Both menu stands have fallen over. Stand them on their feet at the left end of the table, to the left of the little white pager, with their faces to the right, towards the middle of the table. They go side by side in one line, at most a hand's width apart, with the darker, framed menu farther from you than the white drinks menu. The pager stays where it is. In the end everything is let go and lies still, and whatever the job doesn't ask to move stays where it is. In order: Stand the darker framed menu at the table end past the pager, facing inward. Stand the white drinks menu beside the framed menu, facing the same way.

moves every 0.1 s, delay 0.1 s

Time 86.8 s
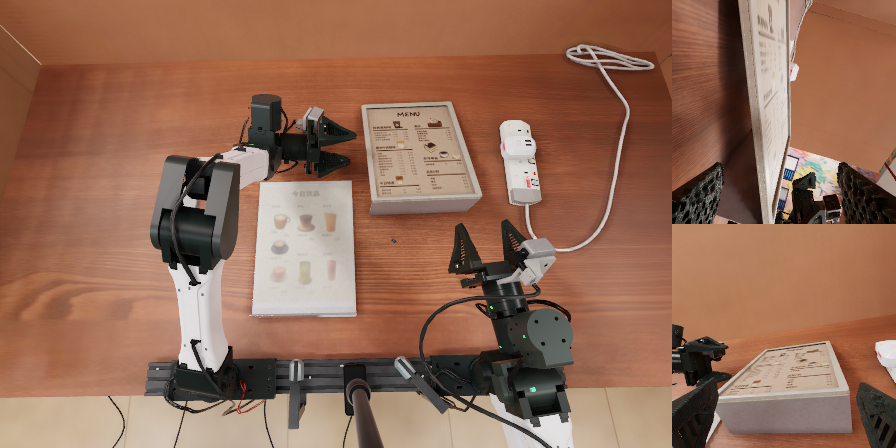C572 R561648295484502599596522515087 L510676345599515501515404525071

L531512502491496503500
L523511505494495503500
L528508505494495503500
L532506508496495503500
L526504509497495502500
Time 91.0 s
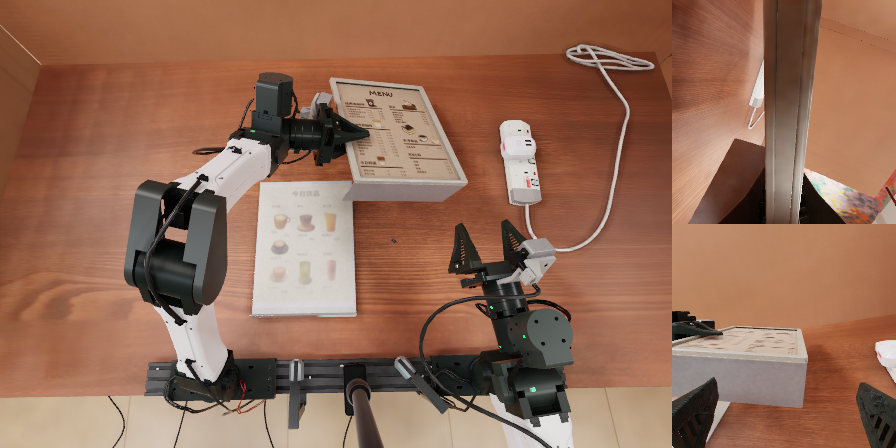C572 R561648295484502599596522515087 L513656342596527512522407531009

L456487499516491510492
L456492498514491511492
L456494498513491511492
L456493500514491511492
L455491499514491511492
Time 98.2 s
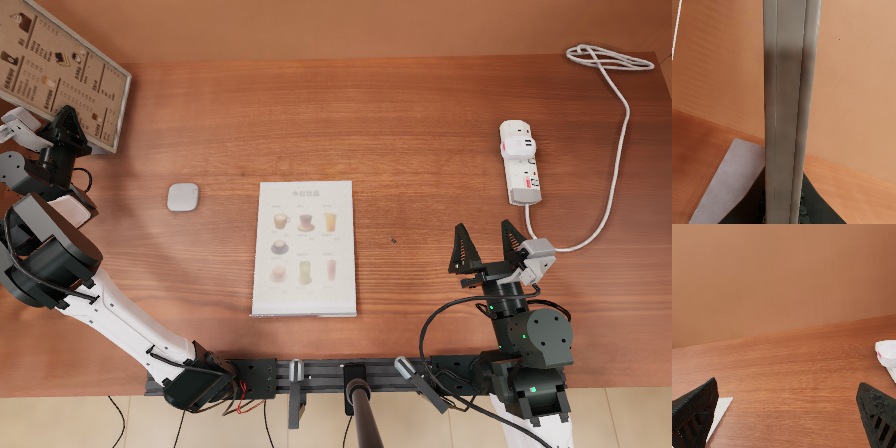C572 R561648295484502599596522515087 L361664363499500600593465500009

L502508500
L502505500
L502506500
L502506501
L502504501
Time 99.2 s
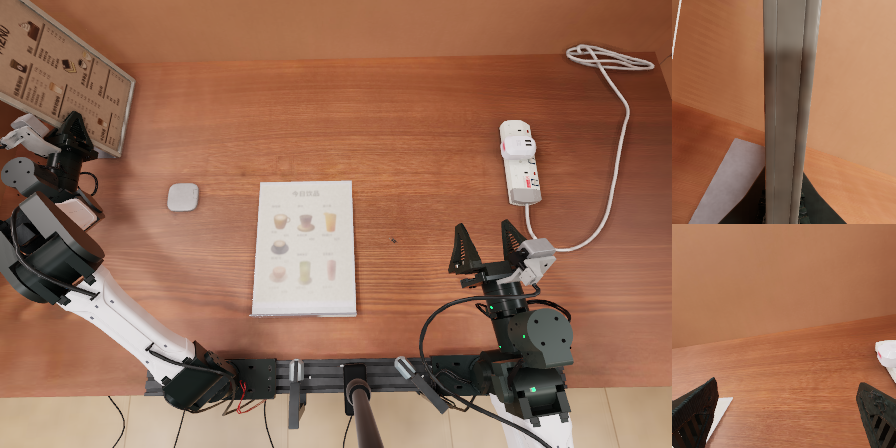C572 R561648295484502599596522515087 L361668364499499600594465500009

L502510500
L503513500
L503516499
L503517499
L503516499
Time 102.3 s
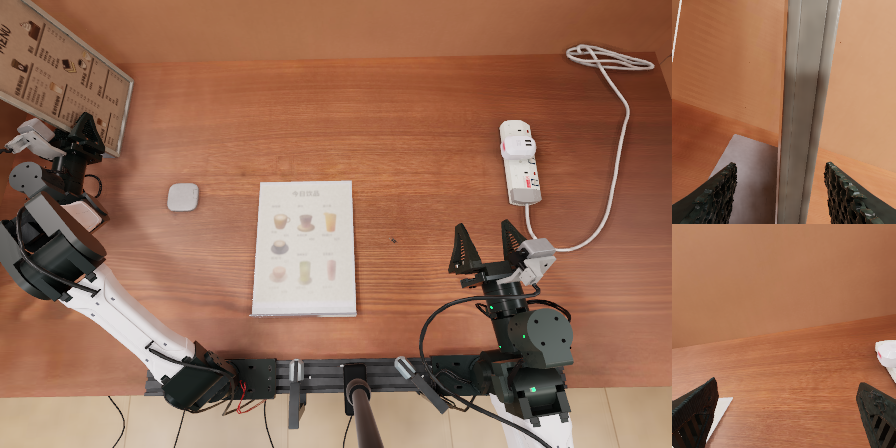C572 R561648295484502599596522515087 L361671364499497600594466500054

L499490501
L500488486
L500485471
L501484473
L498479468502501502500
L502478465502502502500
L505482472502503502500
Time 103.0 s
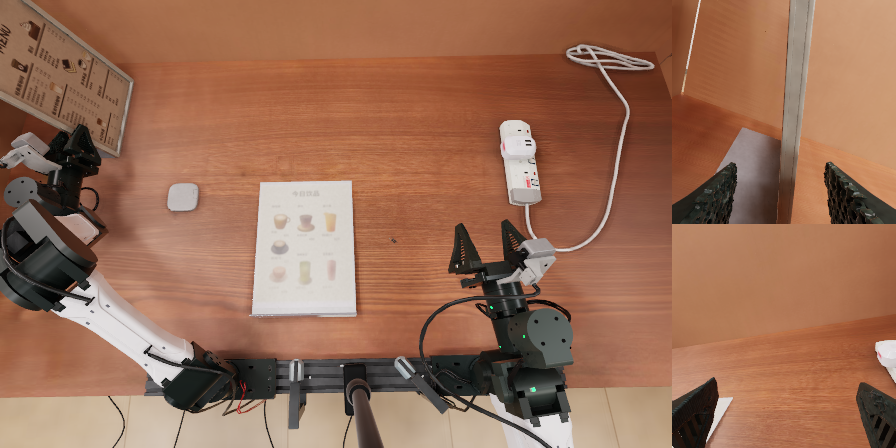C572 R561648295484502599596522515087 L360670354497498600594466502054

L507479471500503501500
L511478467497504501500
L510477472498504501500
L513467466495505503500
L521466459489506502500
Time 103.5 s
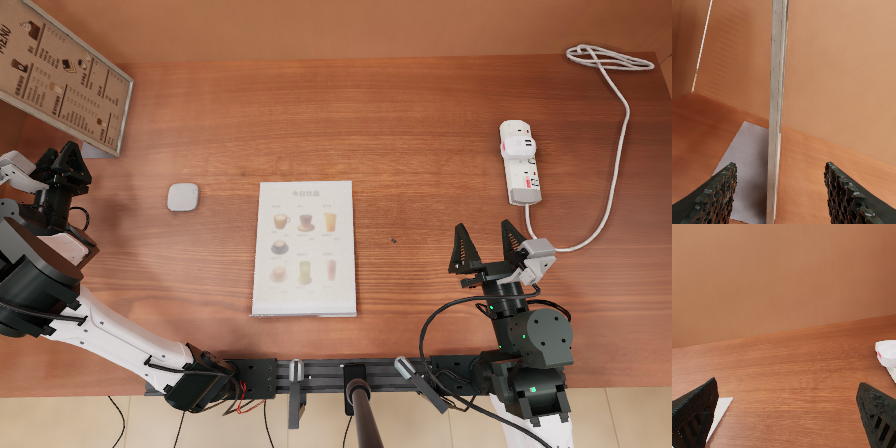C572 R561648295484502599596522515087 L362665341497502600593464504054

L527457451487507504500
L527446450489508509500
L528446451489509511500
L529452452488510511500
L519464470495509513500
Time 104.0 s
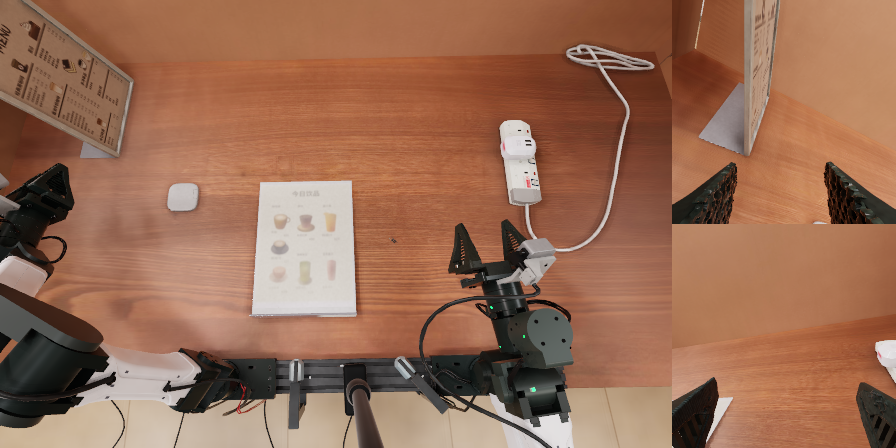C572 R561648295484502599596522515087 L372653320503529596589456511054

L505469490503508517500
L499480500505506512500
L500488500503504505500
L500487501503503503500
L500487501503503502500
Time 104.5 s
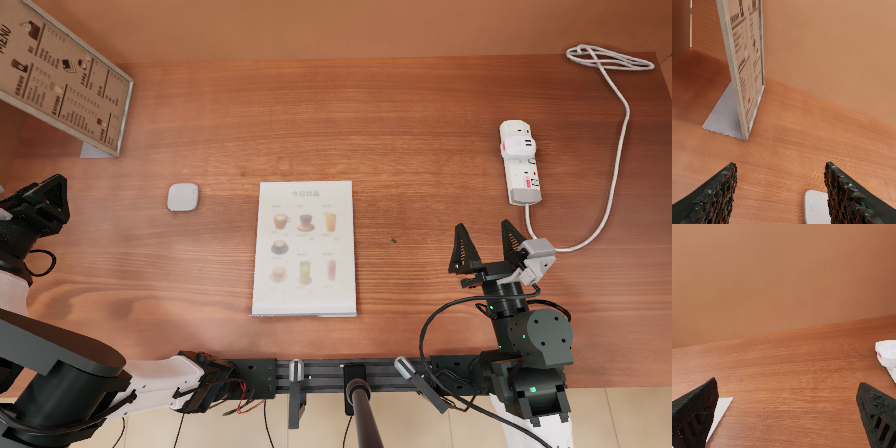C572 R561648295484502599596522515087 L375648315505533594594466507054

L500489501503502502500
L500492500
L500496500
L500496500
L500497500
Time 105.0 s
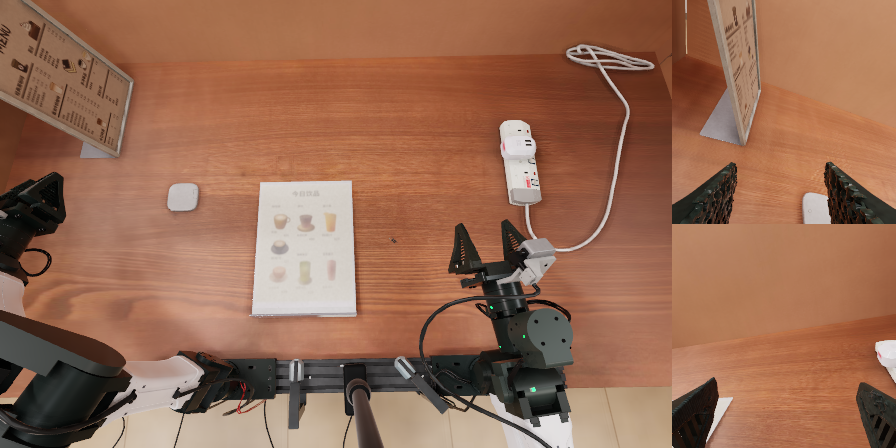C572 R561648295484502599596522515087 L375645315507531595594467504054

L499497500
L499498500
hold
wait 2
R490500500498494496500
R480499500495487492500
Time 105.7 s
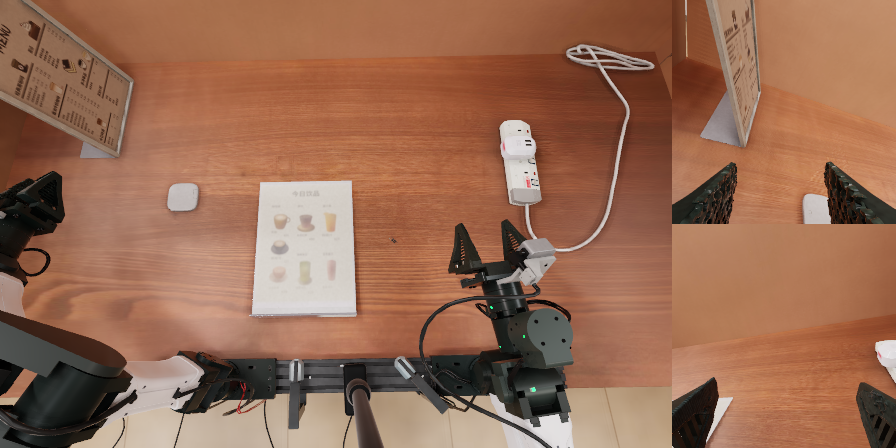C572 R561648295484502599596522515087 L375645315507530595595468504054

R471497500493482488500
R466490498495478487500
R463490497496477486500
R462492497495476486500
R463493495495476486500
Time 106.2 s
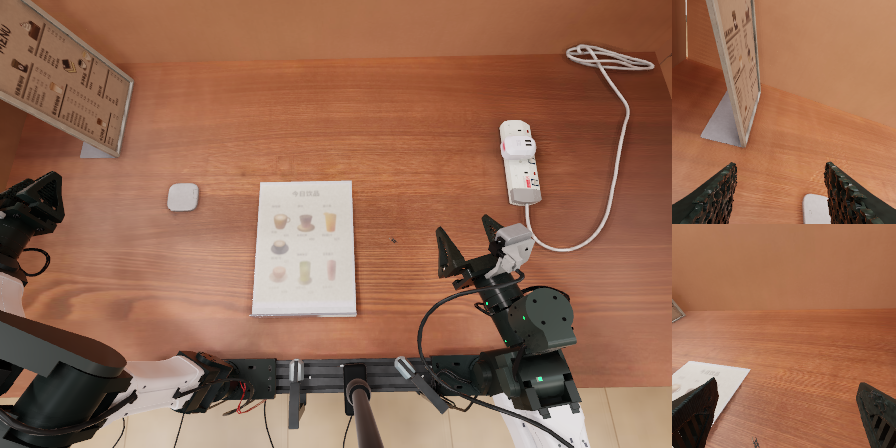C572 R551649295466517592594513533087 L374645315507530595595468504054

R464493494496476486500
R464494491497476486500
R464495489497476486500
R466498487497476487500
R467498486497477487500
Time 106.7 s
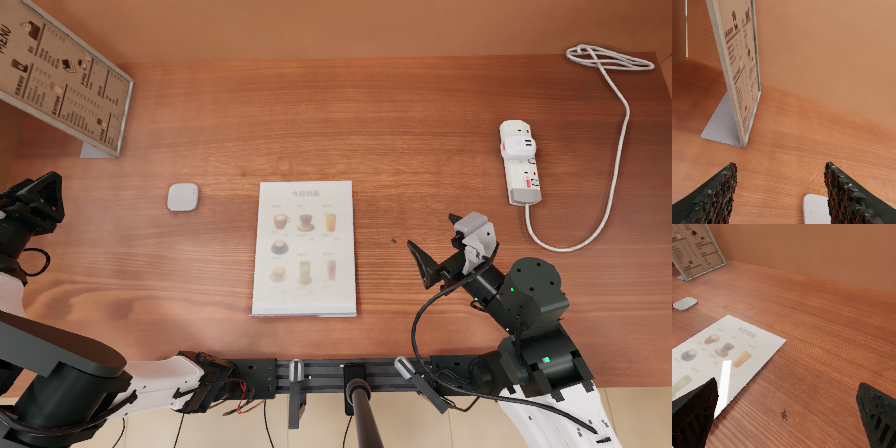C572 R538651293445536576582503558087 L374645315507530595595468504054

R467501483497477487491
R467501482498477488491
R468503481498477488488
R469505480497478488493
R468506478497478489490
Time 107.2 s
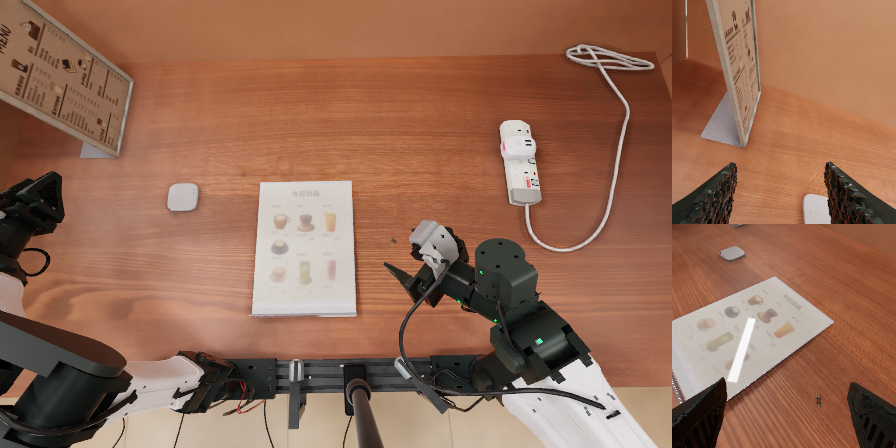C572 R526656285434554553561497579074 L374645315507530595595468504054

R469507478497478489493
R471509477497479489490
R471510477497480489493
R471511477497480489489
R471511477497480489492
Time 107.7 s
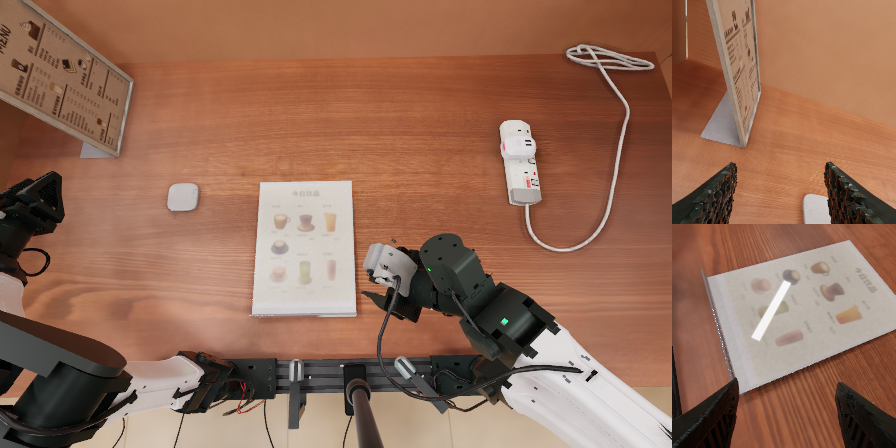C572 R514664274433570525534499594058 L374645315507530595595468504054

R470512478496480489487
R470514477496480489491
R479507486498487493495
R479509487499488494500
R477510487498488494500
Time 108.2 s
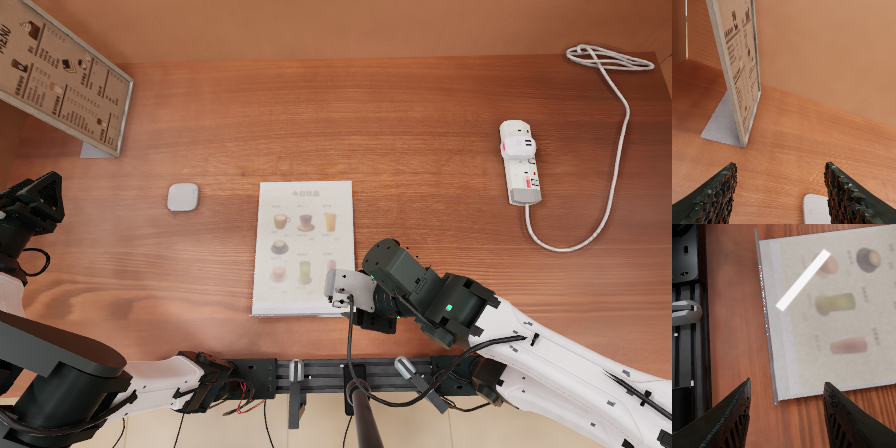C572 R504671265441581504511504599045 L374645315507530595595468504054

R475513485498487494500
R478512491499491497500
R481510496501495500500
R483508500501497501500
R486506500
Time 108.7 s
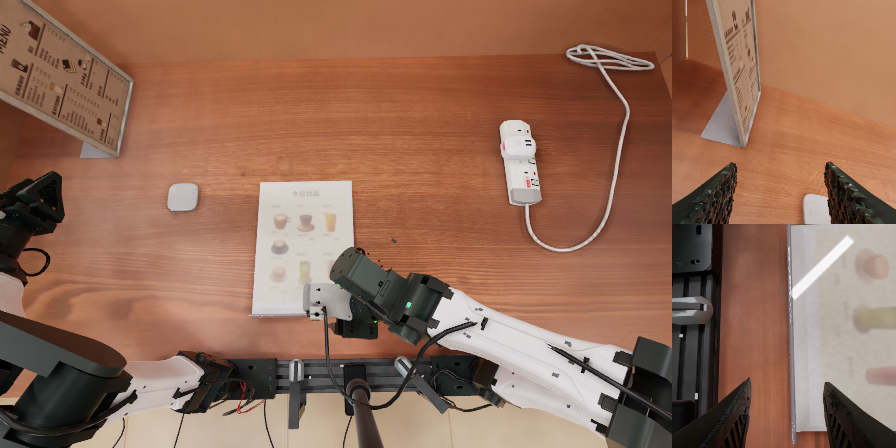C572 R497678261447585494500507600045 L374645315507530595595468504054

R488506500
R488504500
R489504500
R490504500
R490505499
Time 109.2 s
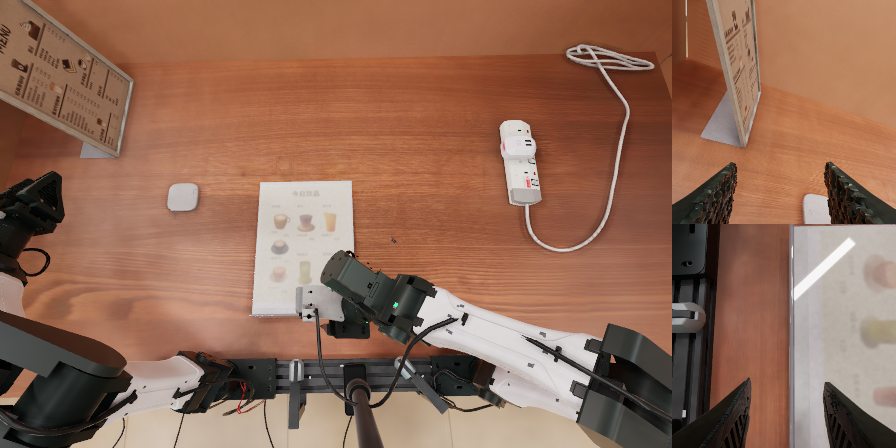C572 R494681261447585494498506600045 L374645315507530595595468504054

R492504499
R494502499
R495500500
R496500500
R496500500
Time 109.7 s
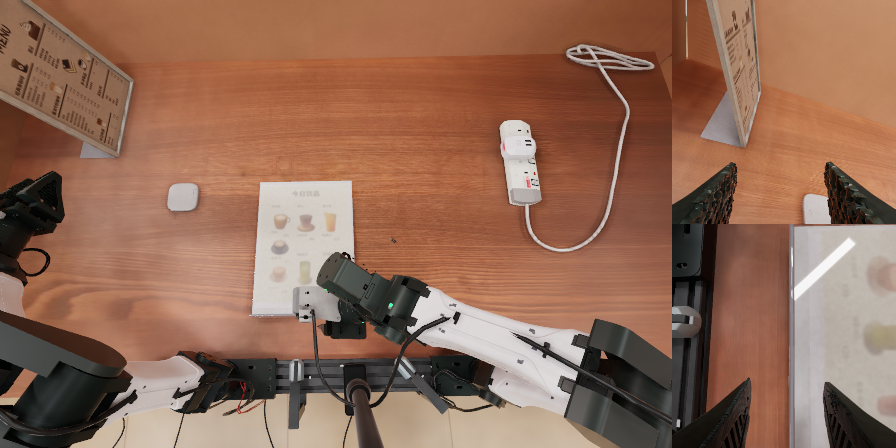C572 R492683261447585494498506600045 L374645315507530595595468504054

R496499500
R496498500
R497498501
R497497501
R498498501
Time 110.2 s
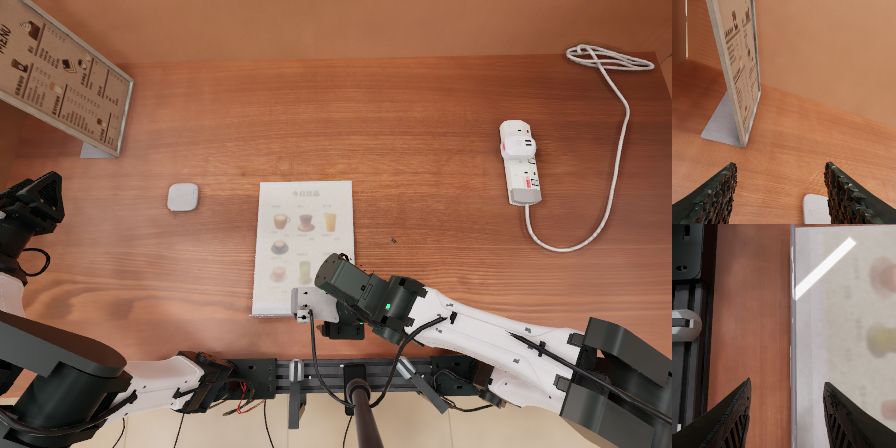C572 R492683260447585494498506600045 L374645315507530595595468504054

hold
hold
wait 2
R500503500
R500506500
R501507500
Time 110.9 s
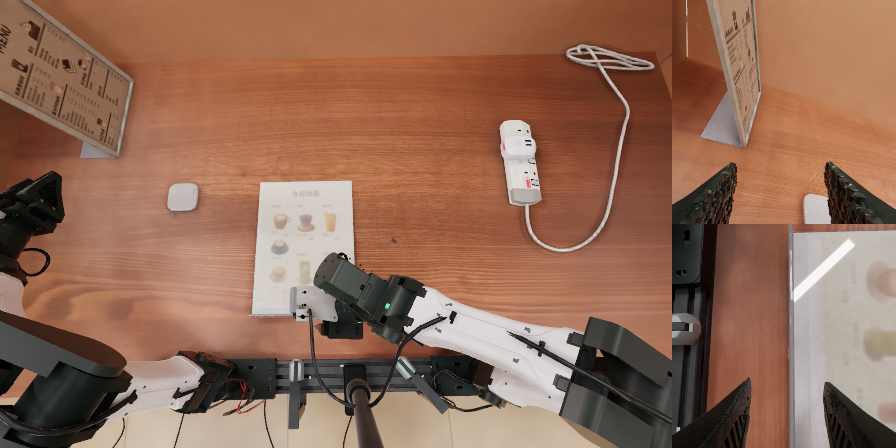C572 R491683261447584494498506600045 L374645315507530595595468504054

R503510498
R505512498
R507513497
R509516495498500497500
R510518495498500496500
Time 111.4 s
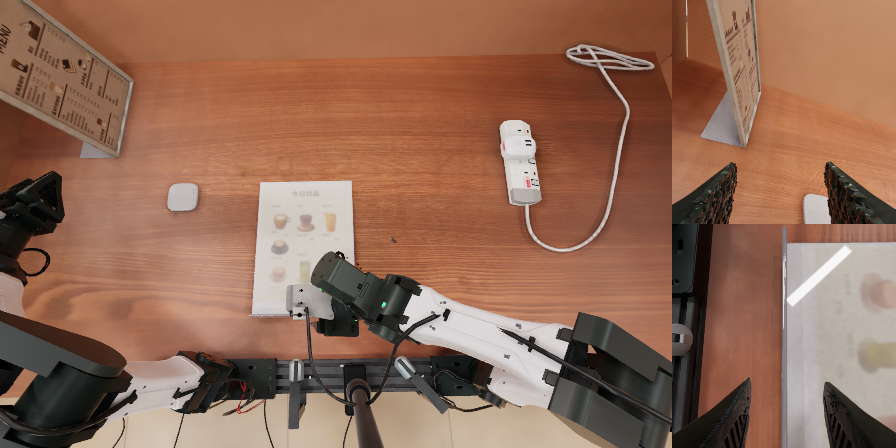C572 R489683262445583495498504600045 L374645315507530595595468504054

R511519494498500496500
R511519494498500496500
R511519494498500497500
R511518494498500497500
R512518494498500496500
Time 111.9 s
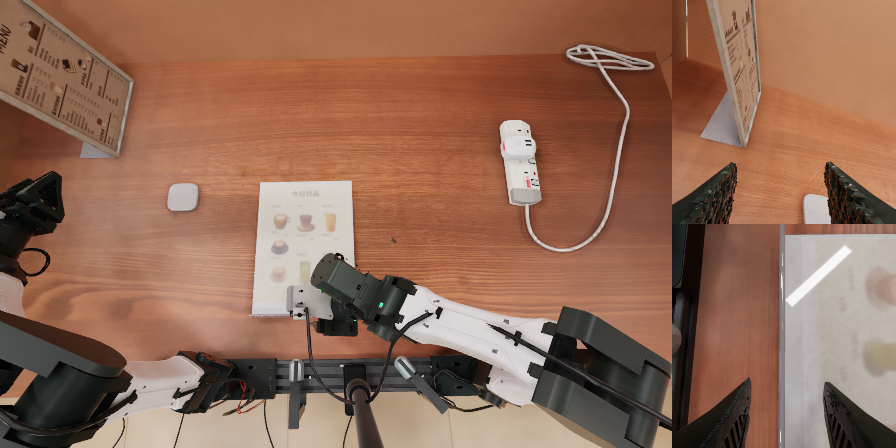C572 R489687262445583496498504600045 L374645315507530595595468504054

R511518494498500496500
R511517494498500497500
R511518494498500496500
R512519494498499496500
R511518494498500497500
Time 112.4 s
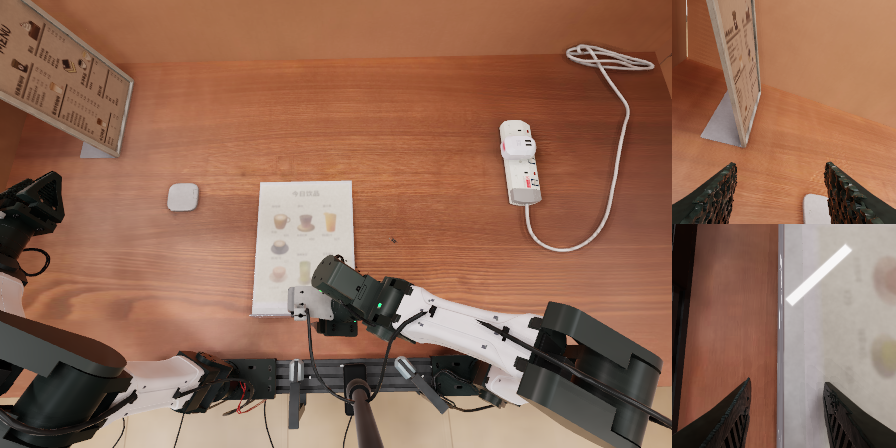C572 R489690262445583495498504600045 L374645315507530595595468504054

R512515494498500497500
R514515493498500495500
R500500500500500500500
hold
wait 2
R504500496499500497478
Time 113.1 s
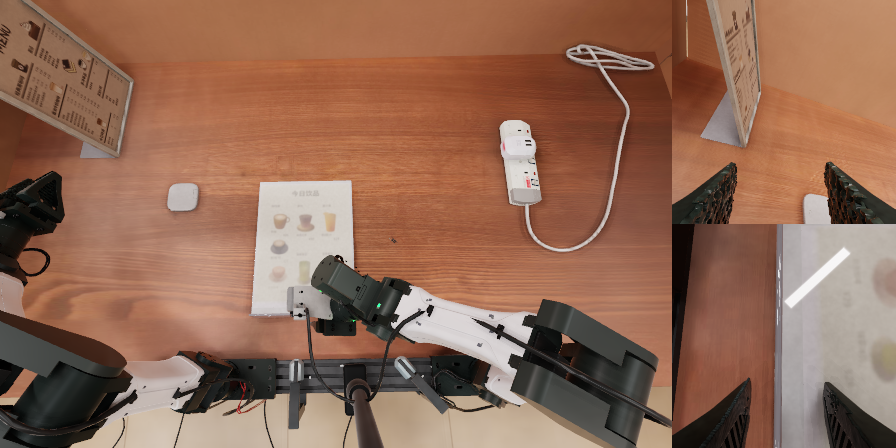C572 R488690263444582496498504600044 L374645315507530595595468504054

R507500492497500495478
R506500493497500495466
R505500494498500497477
R504500495499500499490
R504501497
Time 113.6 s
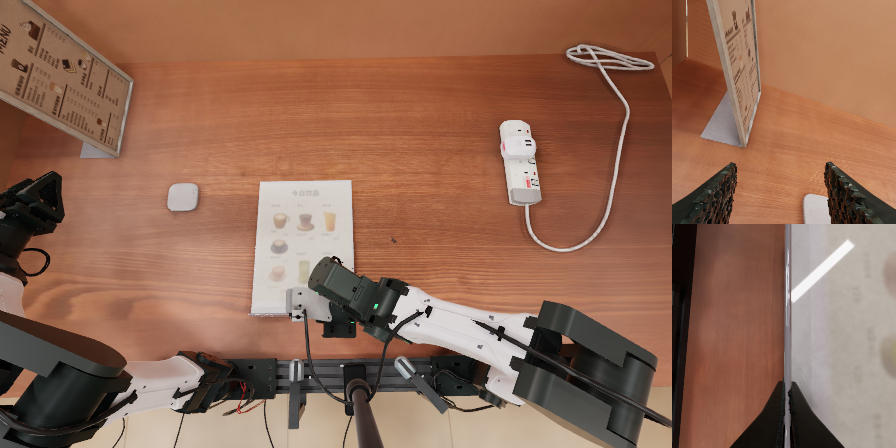C572 R488690261447584495498505600004 L374645315507530595595468504054

R504501497
R504501497
R505486499501498501498
R507471501504495504498
R503469503505495505498
R494465516509492511498
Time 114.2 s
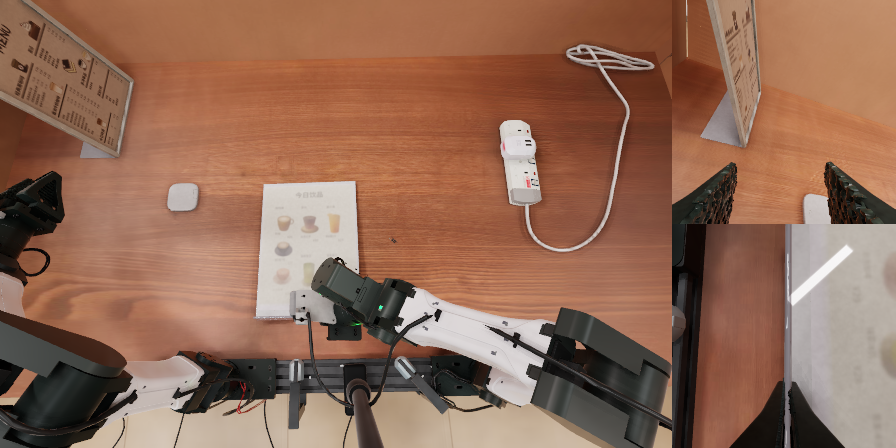C572 R491688260449586493497506600004 L374645315507530595595468504054

R487460529513488515498
R487463528513489514498
R481463533515487516498
R480467537517484517498
R481471536516486516498
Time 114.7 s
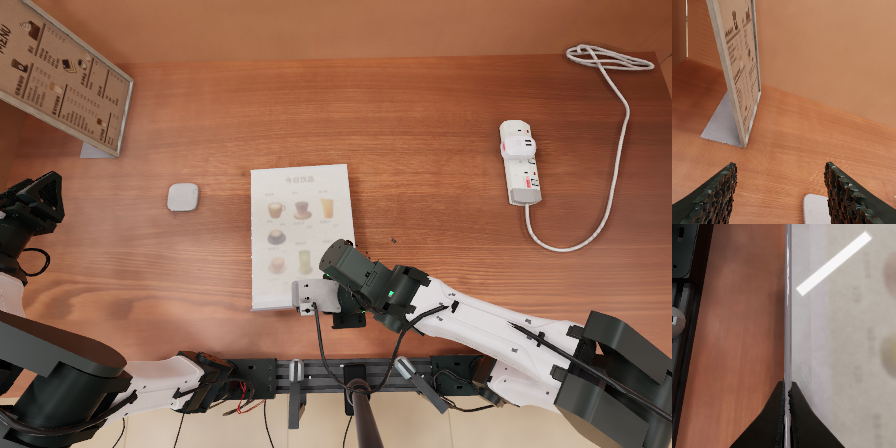C572 R491681267442581495490499599004 L374645315507530595595468504054

R479476539516485515498 L516498502498504497500
R480481539516483515498 L531495503496508494500
R481482538515484514498 L534492504497509495500
R480481540516484515498 L539485508499513498500
R478479541517483517498 L542484508499514498500
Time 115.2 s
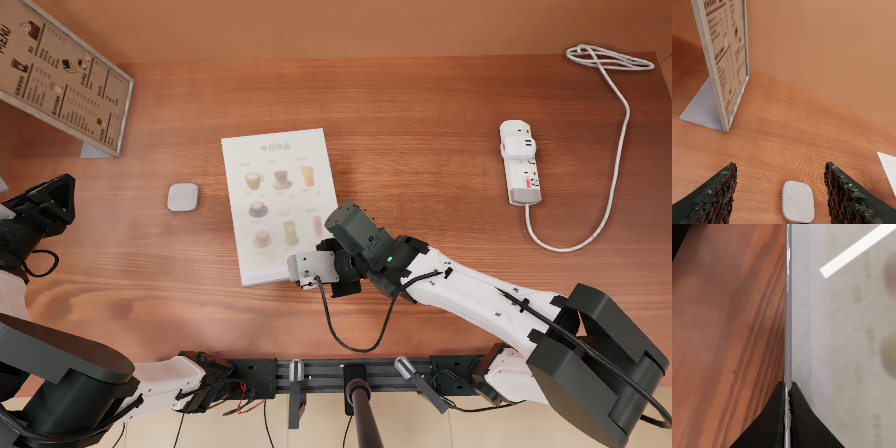C572 R486678280433574497480485597004 L382646314513536592591459503054

R479480539517484516498 L539483508501514499500
R481481540517483516498 L540481509502515499500
R480481541518482517498 L544481508501515497500
R481480539517483516498 L541483508501515497500
R481479539517483517498 L542482508501515497500
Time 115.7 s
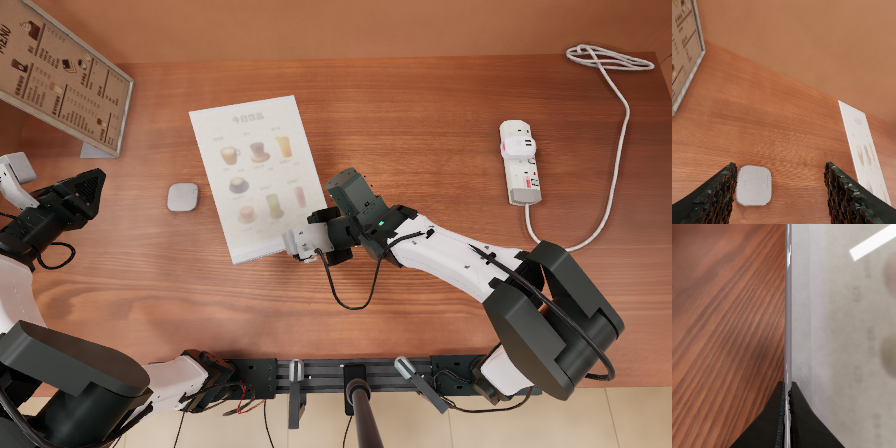C572 R480677295424565497471470591004 L397643316530540587586450493054

R480478541518482518498 L543482508501515496500
R482479538517484517498 L540483507502514496500
R484480539518484517498 L541481506502514496500
R484479537517484517498 L541482506501514495500
R485479536517484517498 L540482506501513495500
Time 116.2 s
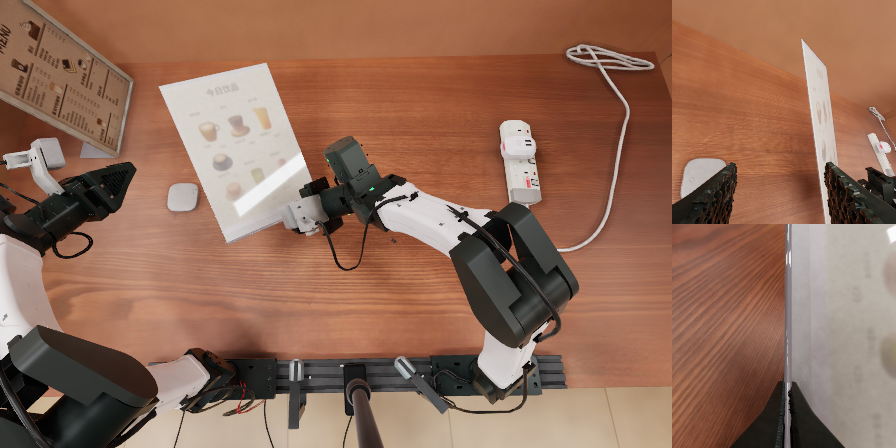C572 R474676310417555494464455582004 L412641318546541579580442484054

R490480524514487514498 L527484505503510497500
R492480520513488513498 L523486503503508497500
R492481518512488512498 L523487503503508497500
R493482520511489512498 L525487503502508496500
R496484518510490511498 L522487503502508496500
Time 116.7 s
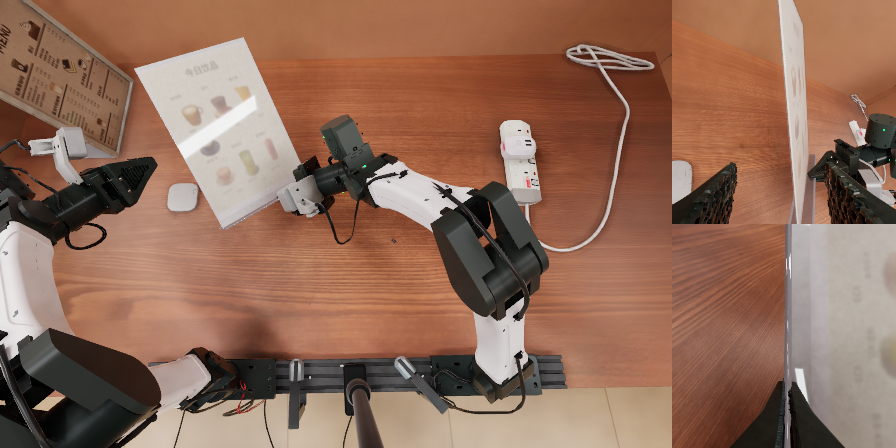C572 R470675319413548491461443573004 L422639319554541573576439477054

R497485515509491510498 L519487502502506496500
R497485513509492509498 L516487503502506496500
R497484512508492509498 L516488502502506496500
R497484513508493509498 L516488502502506496500
R498485513508493510498 L516490503502506496500
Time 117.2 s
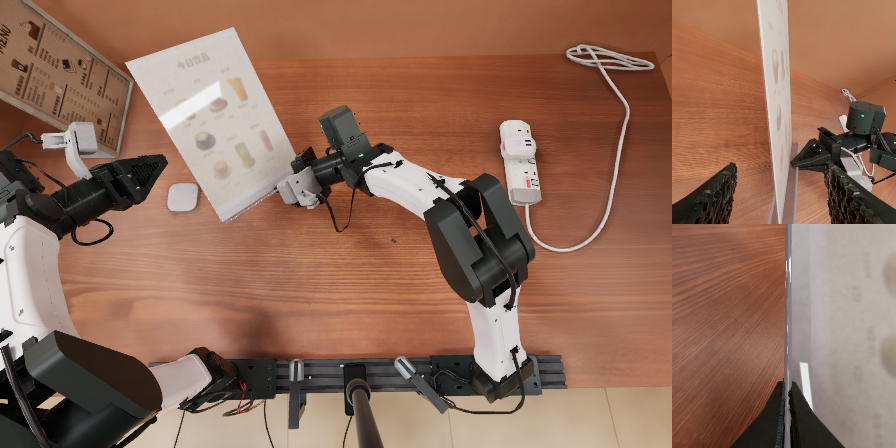C572 R468674323411545489460438568004 L427637319559540570573437475054

R499486511507494509498 L514490502502505497500
R500486508506494508498 L511491502502504497500
R500485507506494508498 L508491502502503497500
R500484506507495508498 L508491501502503497500
R501485506506495507498 L508491501502503497500
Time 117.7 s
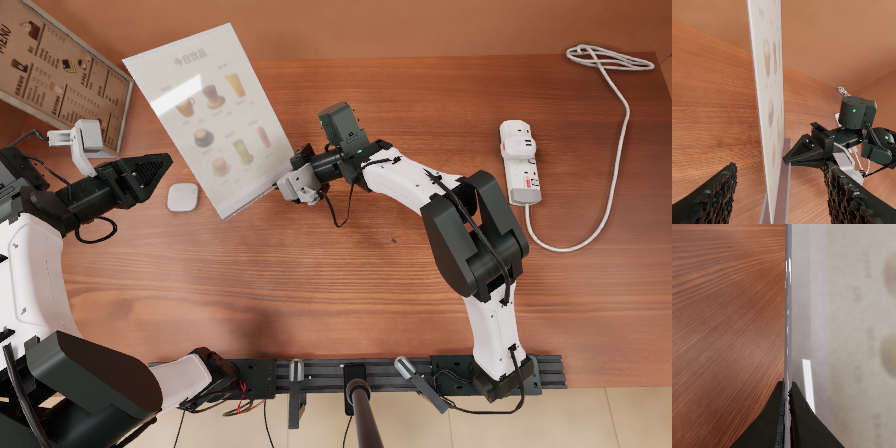C572 R468674325411543488460437566004 L429637319561540569572436474054

R502486506505495507498 L507491501502503498500
R501487505505496506498 L506492501502503498500
R500491502503497504498 L503495501
R499496499502498502498 L502498501
R498498499
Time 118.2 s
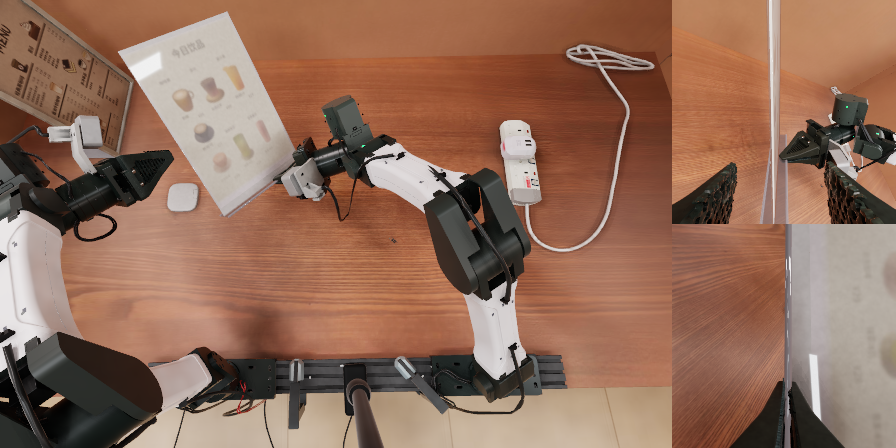C572 R468671327409539486461432562004 L430634320563537568570435471054

R499499500
hold
L499502500
L499502500
L499502500
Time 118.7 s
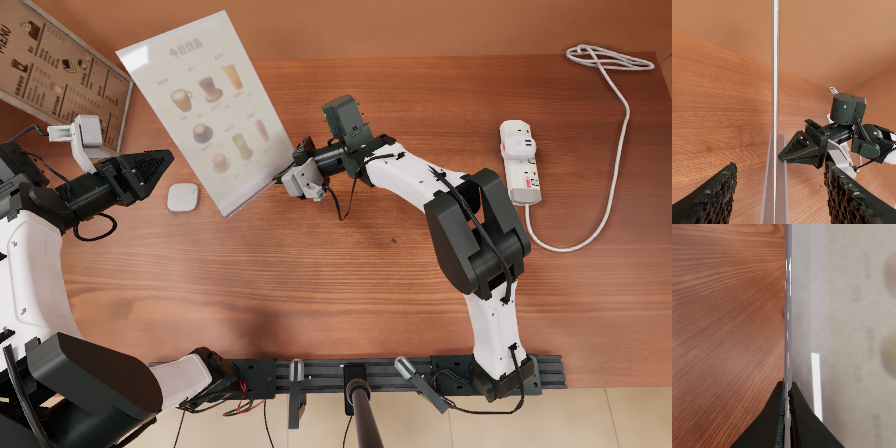C572 R468671327409538486462431561004 L431634320564537568570435470054

L499502501
L499502501
L499502500
L499502500
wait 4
L509506510
L516510517
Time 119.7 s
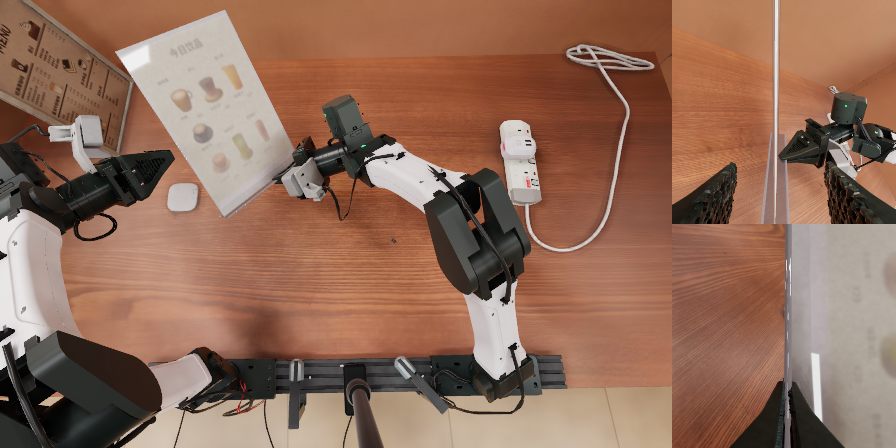C572 R468671327409538486462431561004 L430634320564536568570436469054

L520515516496499498500
L518521510491497495500
L514519509491496496500
L512519508492496496500
L510519506492496497500
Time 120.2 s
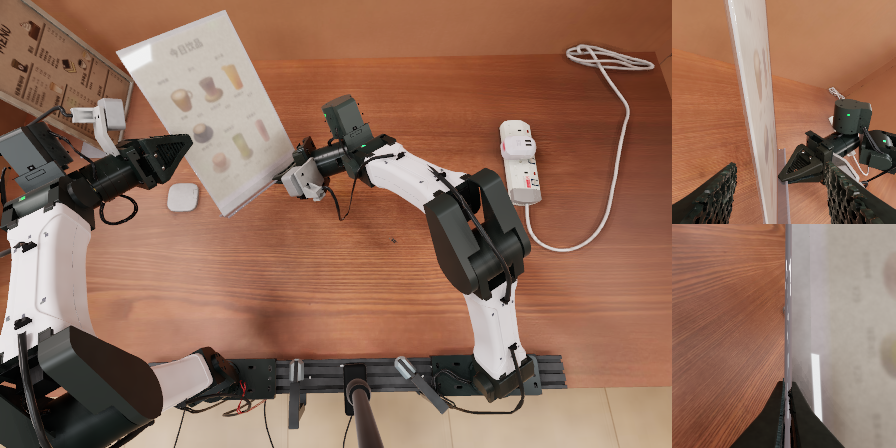C572 R468671327409538486462431561004 L437635328565534568570439464054

L507519504492496497500
L506518503493496497500
L505518503493496498494
L505518503493497498494
L505518504494497498500
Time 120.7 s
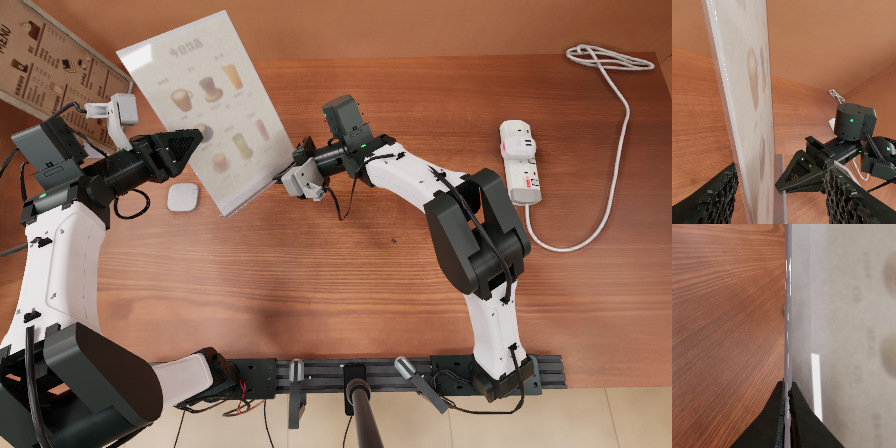C572 R468671327409538486462431561004 L440637331565535568570437466051

L504517503495497499500
L503516500494497499460
L501515498494497499460
L500514498495497499465
L503511496496499498484
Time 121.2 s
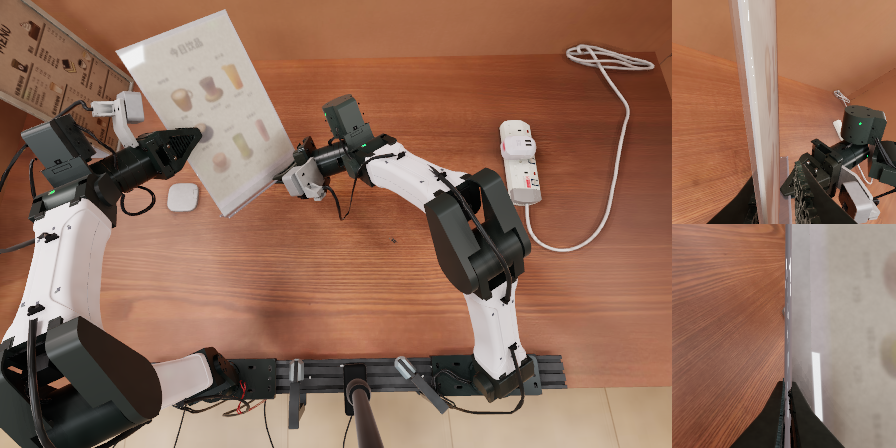C572 R468670327408537485462430561004 L440639333562537569571437469010

R500502502 L506508495497501497500
L506508495
L505507495
L505507495
L505507495
L505506496
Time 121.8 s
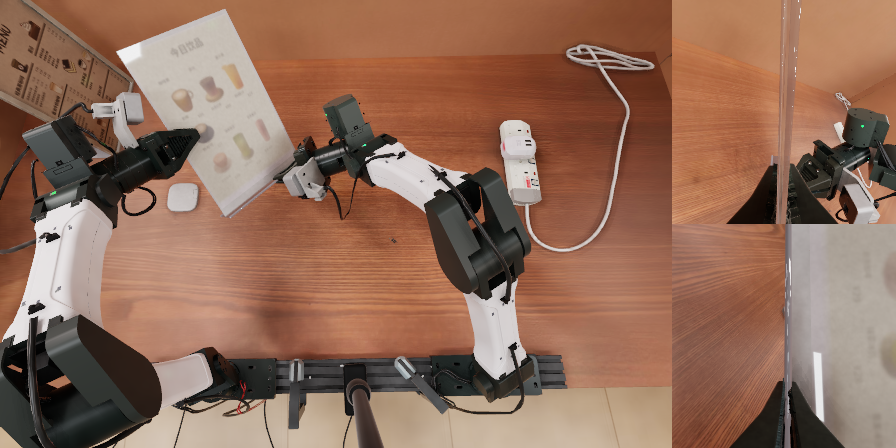C572 R468671327408538486462430560004 L440639333562537569571436471004

L505506496
L505506496
L505506496
L505506496
L505506496
R500500501499501499530 L505506496
R500500501499501499530 L505506496
R500500500499501499522 L505504496
R501502499 L502499499
R501502499 L501498499
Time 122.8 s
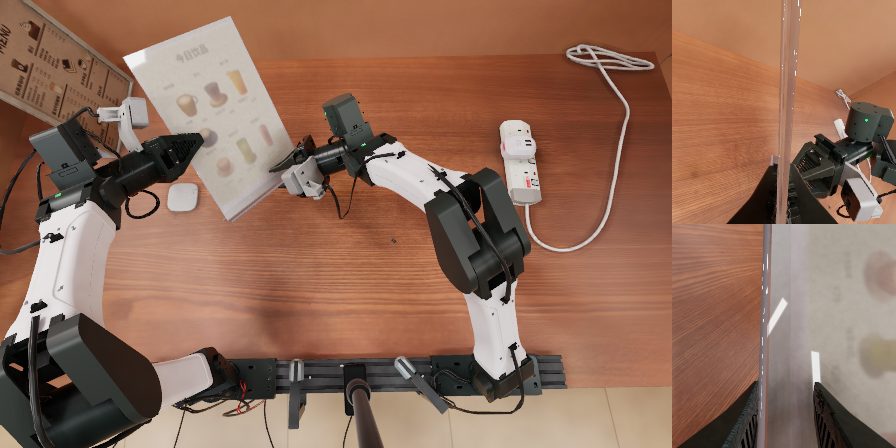C572 R468670327408538486462431561032 L441642332563538568571435471004

R501502499 L501498499
R501502499 L501498500
R514496501 L501497500
R526491503 L501498500
R532486502501502502500 L487497495504497502497
R534480501502504506500 L471496490507494506497
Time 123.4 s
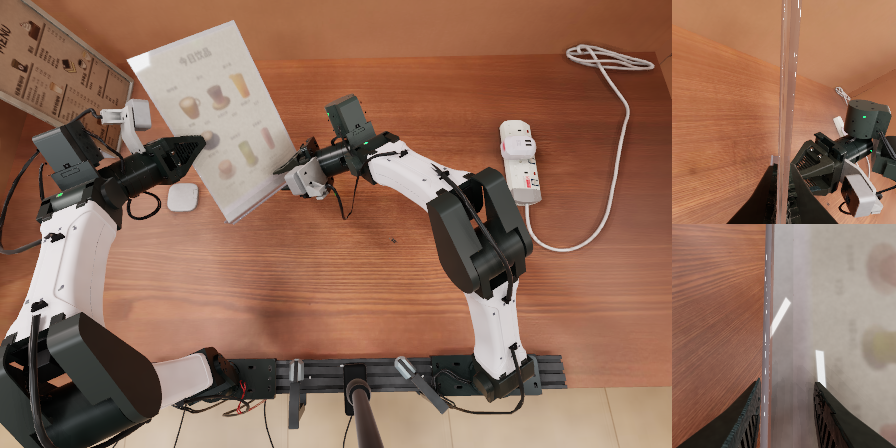C572 R471671327409540486461434564033 L442642331564538567570434471003

R532479494500504507500 L459496485509492509497
R522483492498502505500 L466493488509493510497
R520488488494504506500 L467488488511493511497
R521492484492506507500 L465487486512493512497
R527493481487509508500 L457488483513491513497
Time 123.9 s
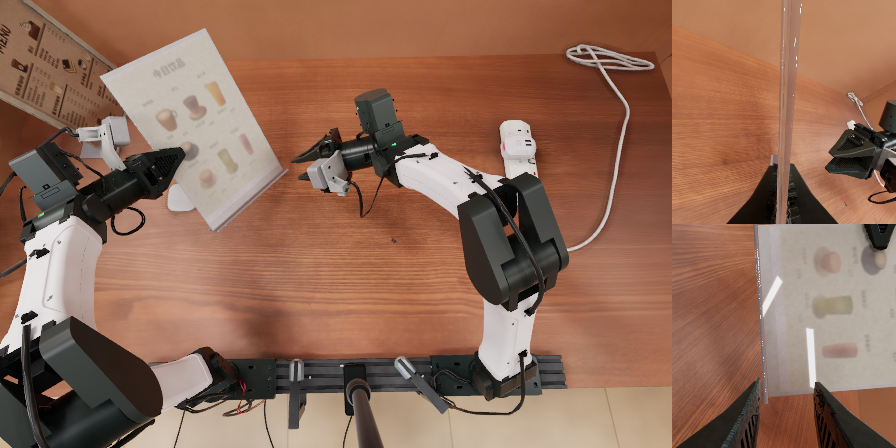C572 R480664329406534495471427562033 L431645326556538573575440474004

R522495485487507506500 L467488488511494511497
R521495484486507505500 L468488488511494511497
R522496483486508506500 L465487486512494512497
R526495482486510508500 L457488482513492513497
R520498486487507505500 L469487487511494512497
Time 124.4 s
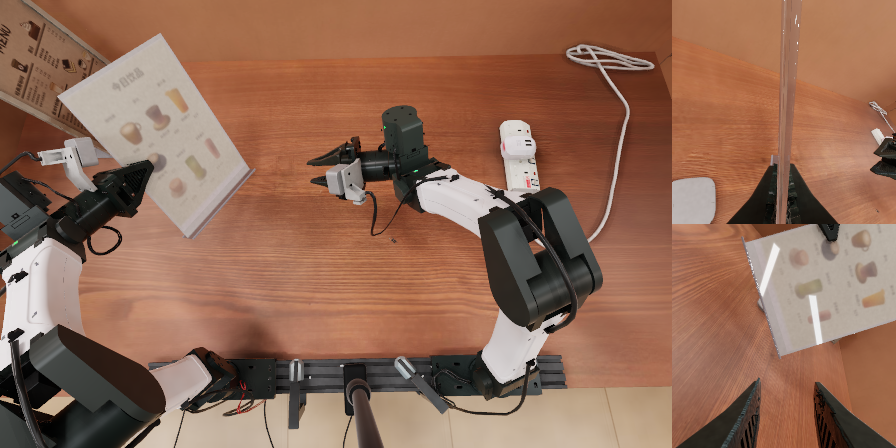C572 R488660326403523505486428568033 L416646321544536582583450477004

R520500486485508504500 L471487487511495512497
R521499486487509506500 L467487485511494512497
R526497485487512507500 L458487481512492513497
R520501489487509504500 L469488486509494511497
R520502490487509504500 L470491487509495510497
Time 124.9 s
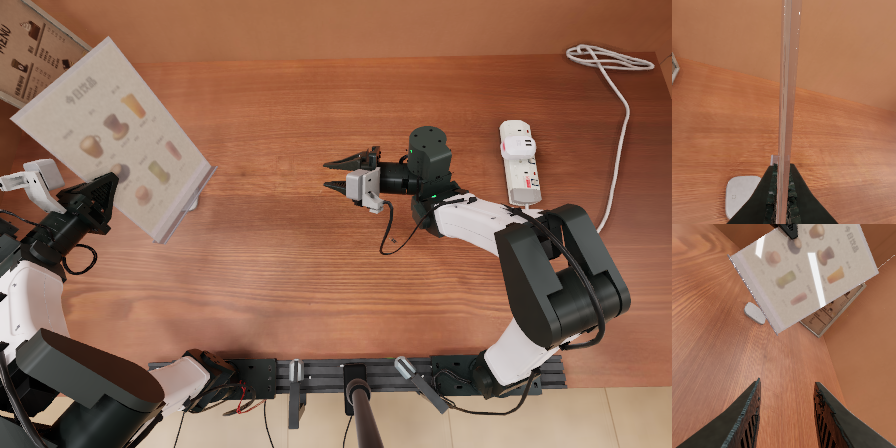C572 R495656322402515515501433574033 L402645315532531589591463481004

R522500490489511506500 L466493485509494510497
R527498488488513507500 L457495482510492511497
R520502490488510504500 L469498486506494508497
R513505494489506502500 L470499486506494507497
R507507496493503501500 L466498485508494508497
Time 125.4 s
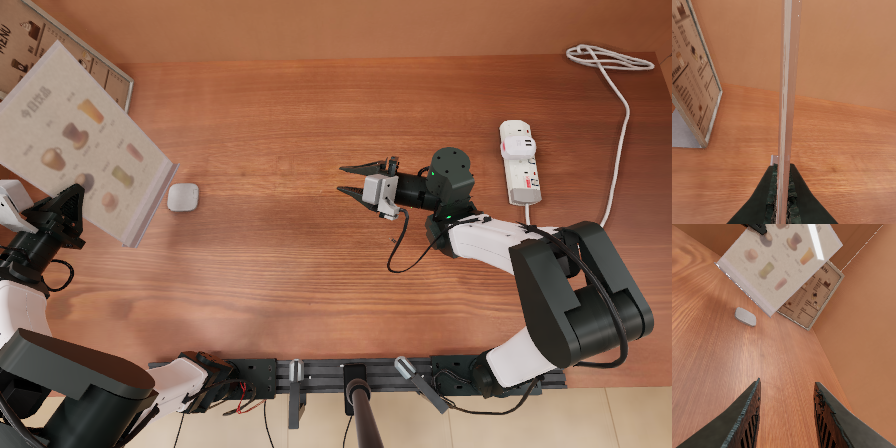C572 R501653319403509524514440578033 L390644310521525594596476485004

R507507496495502500500 L457499481509492509497
R506508495496502500500 L469501485505493505497
R506509495496502499500 L470502485505493504497
R504506496497501500500 L466501484506493506497
R503502498 L460502481506491505497
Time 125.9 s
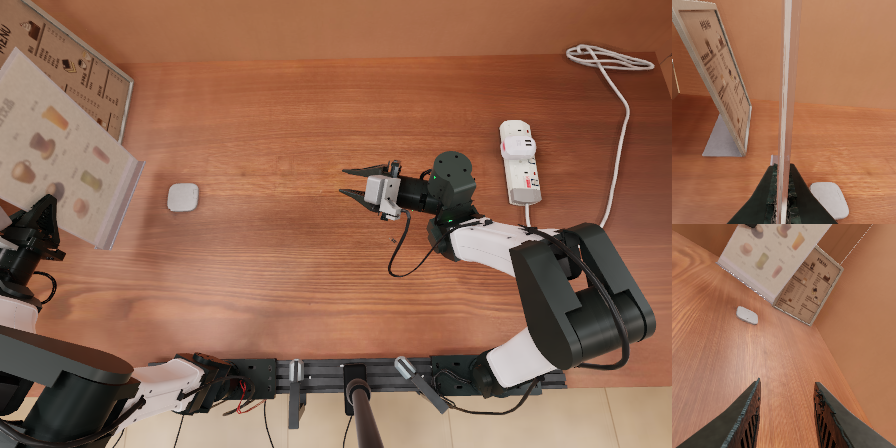C572 R502655319404510526516444581033 L378644306512516598599490490003

L460508482505491503497
L464509485505492502497
L468510487504493499497
L478507489502494497497
L483508493500495496497
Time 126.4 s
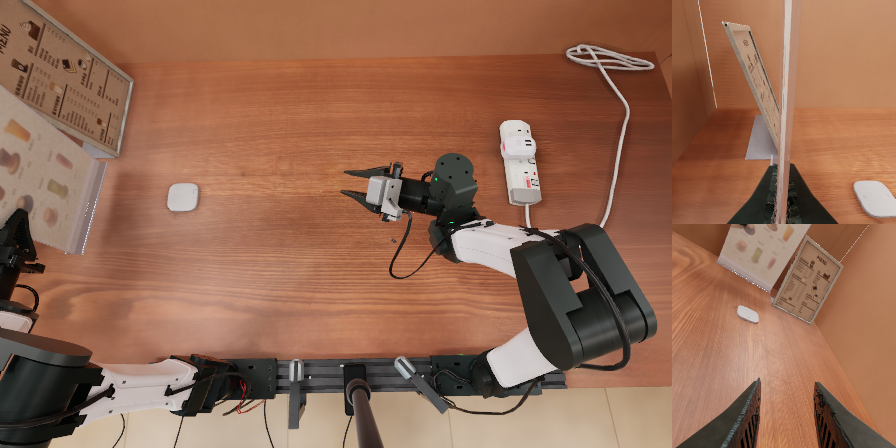C572 R503655318404510526517444581033 L365648301504509600600500496004

L485508495500496498497
L484509496500495500497
L483507496500495500497
L483504495500495500497
L483504495500495501497
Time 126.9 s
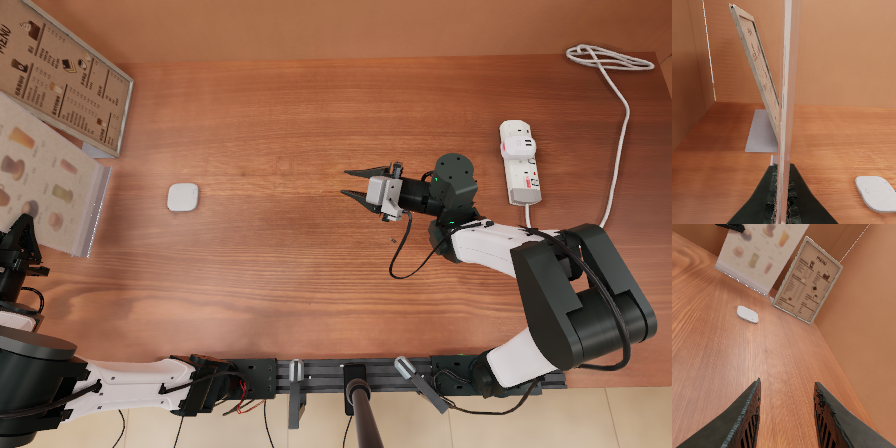C572 R503655318404510526517444581033 L364653301505508600600496496004

L482503495500495502497
L482502496500495502497
L482499496500495503497
L483495496501495503497
L483492496501495504497
